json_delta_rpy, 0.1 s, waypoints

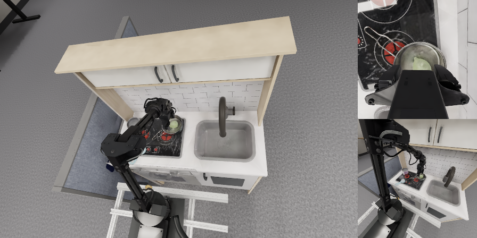R 345 14 59, 1 13 -99, 99 -13 0, 52. Camera 5 -251 746, 44 28 -85, 15 -96 -24

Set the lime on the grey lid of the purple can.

{"arm": {"position": {"x": 5.5, "y": -9.2, "z": -0.6}, "rotation": {"roll": 0.4, "pitch": 0.2, "yaw": -0.5}}}
